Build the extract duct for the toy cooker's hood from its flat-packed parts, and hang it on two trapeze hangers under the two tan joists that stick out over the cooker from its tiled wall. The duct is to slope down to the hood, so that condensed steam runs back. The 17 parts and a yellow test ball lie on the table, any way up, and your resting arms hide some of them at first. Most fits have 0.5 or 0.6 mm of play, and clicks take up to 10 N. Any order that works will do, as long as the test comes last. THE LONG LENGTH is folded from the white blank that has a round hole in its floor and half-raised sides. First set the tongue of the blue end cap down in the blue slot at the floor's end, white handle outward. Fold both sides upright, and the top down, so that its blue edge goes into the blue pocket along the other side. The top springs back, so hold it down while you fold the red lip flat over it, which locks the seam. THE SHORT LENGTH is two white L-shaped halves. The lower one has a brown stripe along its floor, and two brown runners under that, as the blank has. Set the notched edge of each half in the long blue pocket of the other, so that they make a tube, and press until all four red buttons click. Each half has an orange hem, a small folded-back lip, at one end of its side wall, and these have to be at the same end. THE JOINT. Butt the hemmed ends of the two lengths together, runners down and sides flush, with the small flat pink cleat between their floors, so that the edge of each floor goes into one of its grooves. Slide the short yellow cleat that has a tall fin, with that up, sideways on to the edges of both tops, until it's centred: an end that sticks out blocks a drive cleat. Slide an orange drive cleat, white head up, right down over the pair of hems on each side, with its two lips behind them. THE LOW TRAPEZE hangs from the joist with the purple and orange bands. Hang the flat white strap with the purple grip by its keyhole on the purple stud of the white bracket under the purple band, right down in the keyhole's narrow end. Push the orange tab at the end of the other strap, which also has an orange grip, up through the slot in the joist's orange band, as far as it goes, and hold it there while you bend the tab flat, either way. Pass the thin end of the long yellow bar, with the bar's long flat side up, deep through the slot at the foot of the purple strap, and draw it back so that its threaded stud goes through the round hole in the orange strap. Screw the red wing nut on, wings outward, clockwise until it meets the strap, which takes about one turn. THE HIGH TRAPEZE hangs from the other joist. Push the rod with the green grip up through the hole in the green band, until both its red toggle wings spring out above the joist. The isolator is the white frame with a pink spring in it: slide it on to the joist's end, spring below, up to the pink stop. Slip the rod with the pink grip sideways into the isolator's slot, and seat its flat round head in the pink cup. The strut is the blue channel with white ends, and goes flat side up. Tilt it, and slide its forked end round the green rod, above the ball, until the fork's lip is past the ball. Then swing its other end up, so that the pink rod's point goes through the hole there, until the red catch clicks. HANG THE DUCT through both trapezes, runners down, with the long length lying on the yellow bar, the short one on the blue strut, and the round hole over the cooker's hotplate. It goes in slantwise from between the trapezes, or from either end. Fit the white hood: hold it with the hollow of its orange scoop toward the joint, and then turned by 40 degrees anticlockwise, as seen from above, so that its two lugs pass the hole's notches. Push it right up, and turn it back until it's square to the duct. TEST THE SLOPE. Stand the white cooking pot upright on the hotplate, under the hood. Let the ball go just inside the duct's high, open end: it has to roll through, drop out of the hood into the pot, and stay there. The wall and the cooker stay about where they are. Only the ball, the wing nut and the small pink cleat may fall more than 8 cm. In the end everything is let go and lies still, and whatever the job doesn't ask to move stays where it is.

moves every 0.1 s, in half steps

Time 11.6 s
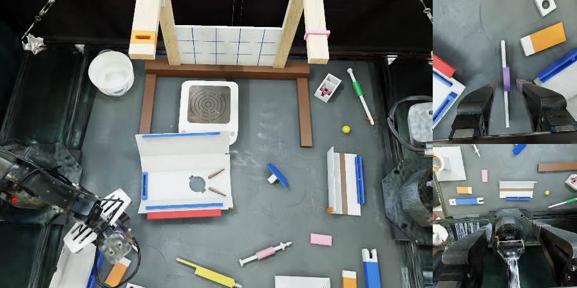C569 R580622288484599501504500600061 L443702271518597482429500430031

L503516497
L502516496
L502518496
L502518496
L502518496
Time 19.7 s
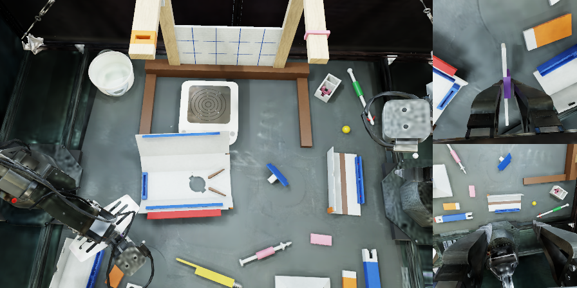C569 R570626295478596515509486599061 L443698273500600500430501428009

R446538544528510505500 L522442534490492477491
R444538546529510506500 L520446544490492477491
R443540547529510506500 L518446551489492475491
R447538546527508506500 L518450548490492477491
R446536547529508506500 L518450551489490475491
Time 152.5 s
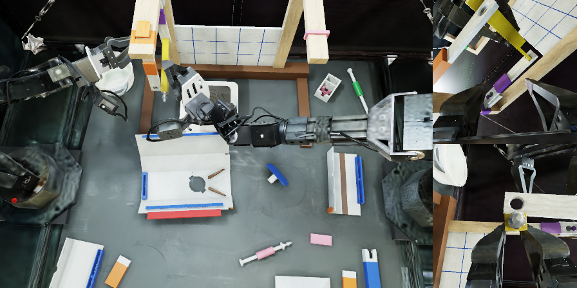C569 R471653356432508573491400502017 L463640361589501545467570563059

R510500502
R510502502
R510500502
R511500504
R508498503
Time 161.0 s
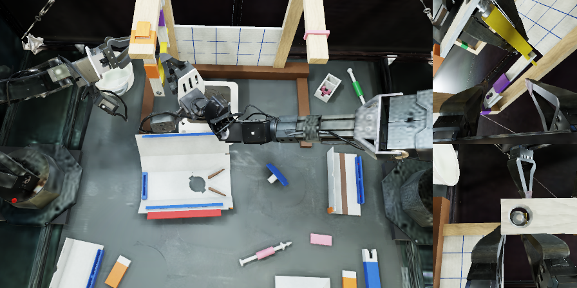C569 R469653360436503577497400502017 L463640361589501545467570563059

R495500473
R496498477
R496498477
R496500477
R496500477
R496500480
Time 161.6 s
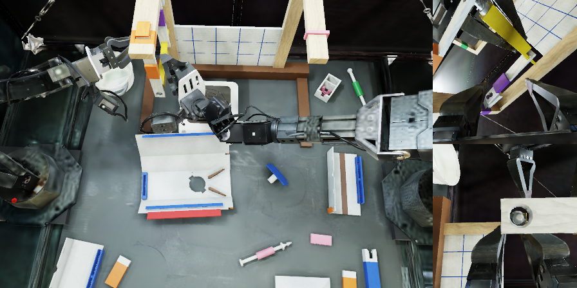C569 R469653360436504577497400502017 L463640361589501545467570563059

R500500500500500500490
R500500500
hold
R499504498
R499500498
R496500498
R496498498
R493496492
R493498492
R494502490
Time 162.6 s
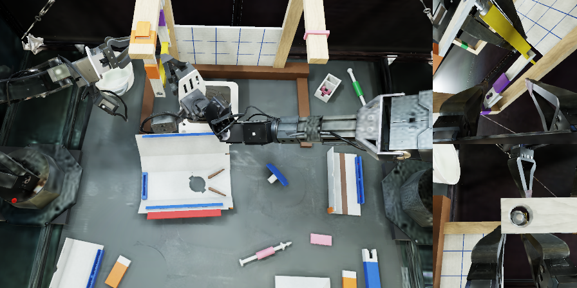C569 R470653360436504577496400502017 L463640361589501545467570563059

R494498487
R495500485
R497498484
R496498483
R494498481
R492498478
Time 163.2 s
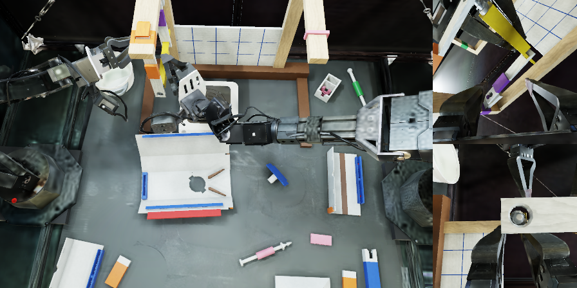C569 R470653360437504578496400502017 L463640361589501545467570563059

R492498478
R493500477
R492500475
R490500477
R492498478
R490498477
R490500477
R492496478
R493500480
R493498480
R493502480
R490500479
R490500479
R493500485
R494500490
R493498495
R494498500
R494496500
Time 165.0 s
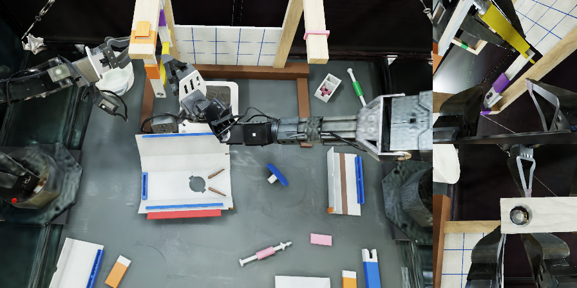C569 R470653360437504577496400502017 L463640361589501545467570563059

R495498504
R495498504
R497498505
R498498504
R498498504
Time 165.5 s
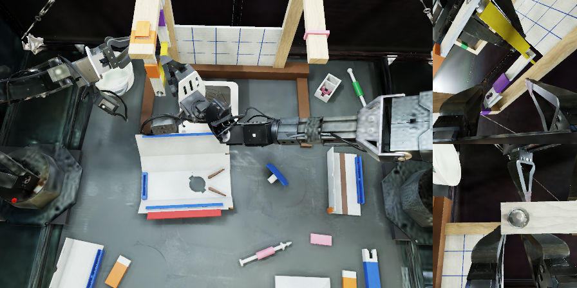C569 R469653359436504576496400502017 L463640361589501545467570563059

R501498507
R501498507
R502498509
R502498509
R502496509
R502500509
R502498509
R500498506
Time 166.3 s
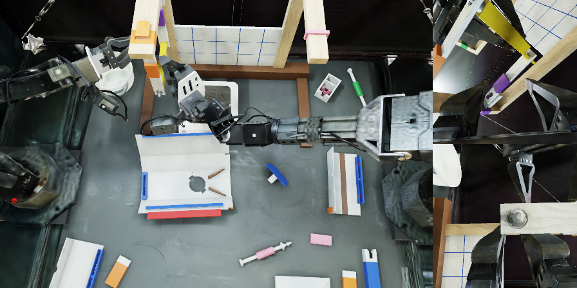C569 R469653359435504576496400502017 L463640361589501545467570563059

R501502504
R501496504
R501500504
R501502504
R501500504
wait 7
R500502497
R499502493
R499502490
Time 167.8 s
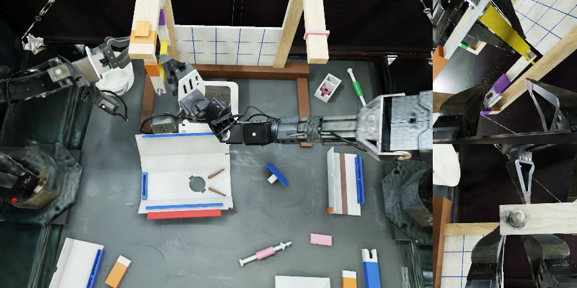C569 R469653360436504577497400502017 L463640361589501545467570563059

R498502489
R497502487
R498498486
R498502486
R498502486
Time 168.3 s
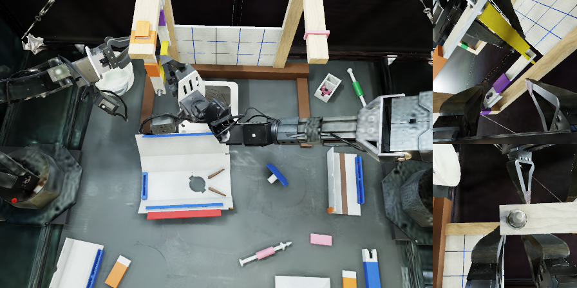C569 R469653359436504577497400503017 L463640361589501545467570563059

R498500489
R499500490
R499500490
R499502490
R501500492
R499500493
R499502493
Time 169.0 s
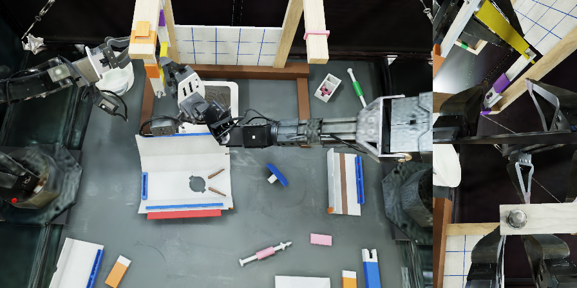C569 R469653358436504577497400502017 L463640361589501545467570563059

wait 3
R503498503
R501496502
R500498500
R500496500
R499494498
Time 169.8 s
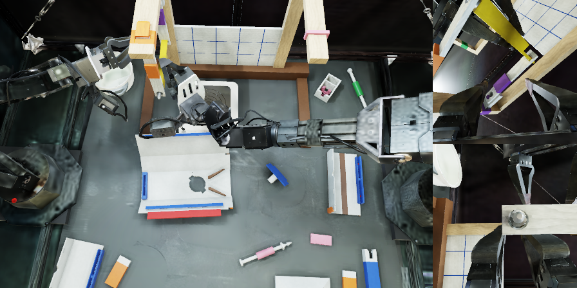C569 R469653357436504576496400502017 L463640361589501545467570563059

R499494498
R499494498
R499494496
R499494496
R500496500
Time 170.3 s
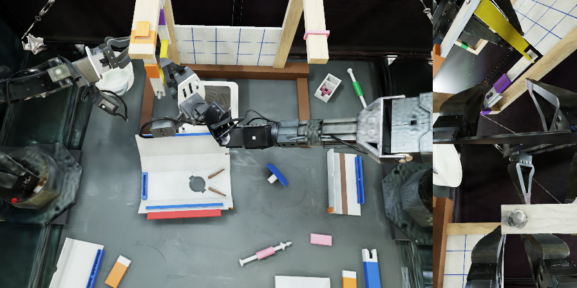C569 R469653357436504577496400502017 L463640361589501545467570563059

R500496500
R500496500
R500496500
hold
R502496499
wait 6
R499500496
R500498494
R499496493
R498498491
R498498489
R498498489
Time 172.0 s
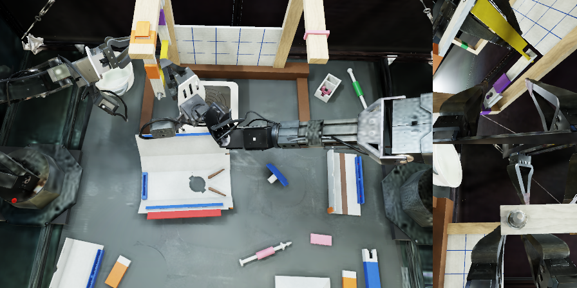C569 R469653357436504577496400502017 L463640361589501545467570563059

R498498489
R497498487
R497498487
R496498490
R496498493
R495498497
R496502501
R497496505
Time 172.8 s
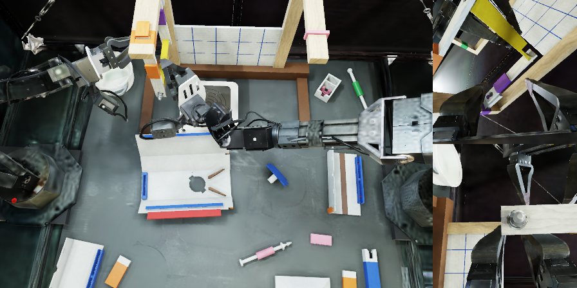C569 R470653357436504577496400502017 L463640361589501545467570563059

R498498507
R499498511
R498496510
R499498511
R501498510
R501498510
R501498510
R501496510
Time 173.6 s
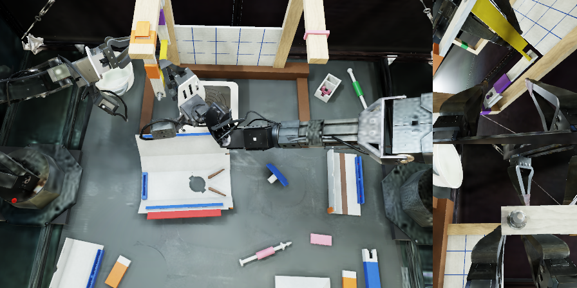C569 R469653357435504576496400502017 L463640361589501545467570563059

R499498508
R498498504
R498498504
hold
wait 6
R500500500500500500528
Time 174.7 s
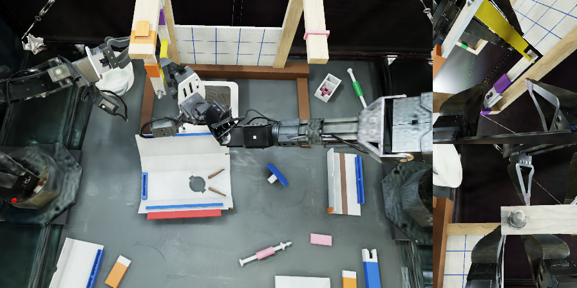C569 R469653358435504576496400502021 L463640361589501545467570563059

R500504497500500500528
R502508496499500498519
R500510494
R500514494
R500514494
R502512493
R502514493
R500510494
R500512494
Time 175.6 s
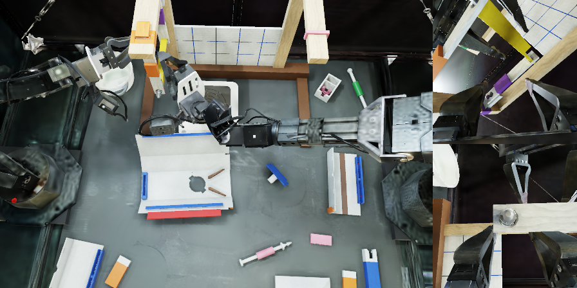C569 R469652358436503577497400502043 L463640361589501545467570563059

R502512496
R500510494
R500508494
R499504496
hold
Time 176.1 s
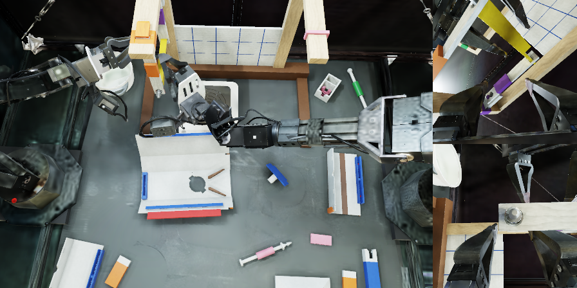C569 R469653358436504577497400503043 L463640361589501545467570563059

hold
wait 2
R500500497501494502500
R499498496501486502500
R499496493501482502500
R504488499501484502500
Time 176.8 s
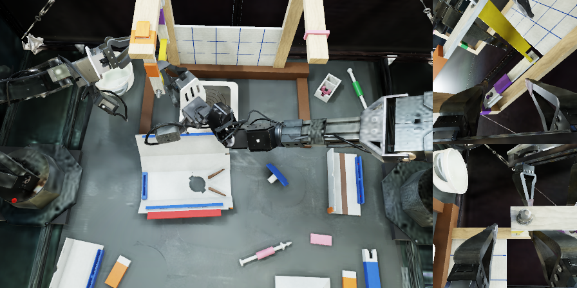C569 R468655355429505570495400502043 L463640361589501545467570563059

R506486500501484502500
R506484500501484502500
R504486499500482503500
R506486500500482503500
R504486499501482502500
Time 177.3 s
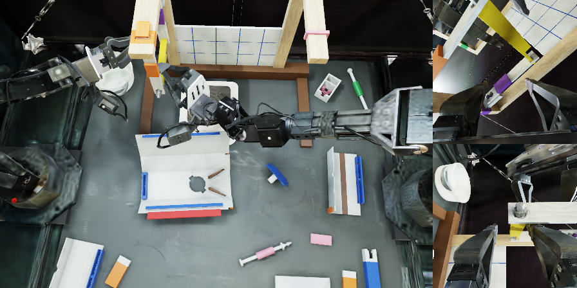C569 R468655352420505559495400502043 L463640361589501545467570563059

R504486499501484502500
R506488500501484502500
R504486499501484502500
R506484500503484503500
R504490502501484502500
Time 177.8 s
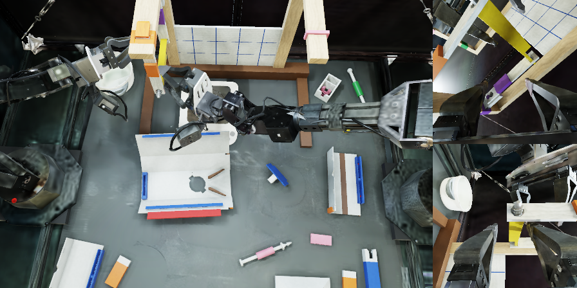C569 R468654350412505547495400500043 L463640361589501545467570563059

R506490500500484503500
R504488502500484503500
R507488502501484502500
R506490500501484502500
R506488500500484503500
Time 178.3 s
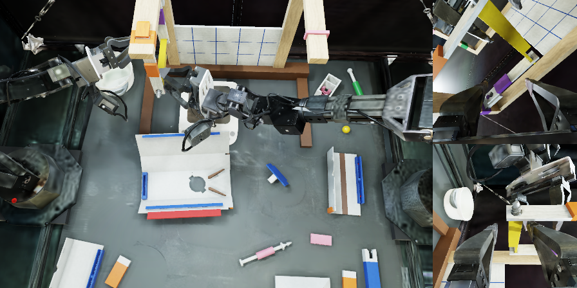C569 R468654348406505534495400500043 L463640361589501545467570563059

R506488500500484503500
R506490500501482502500
R506488500501482504500
R506488500500484503500
R506488500500484503500
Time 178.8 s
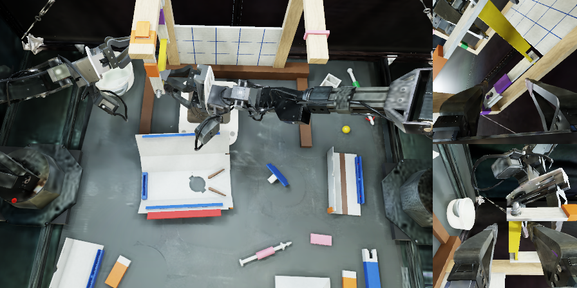C569 R468654345402505520495400499043 L463640361589501545467570563059

R504488499500484503500
R503486500501484504500
R500486500501484504500
R497486500501482504500
R497488505498488504500
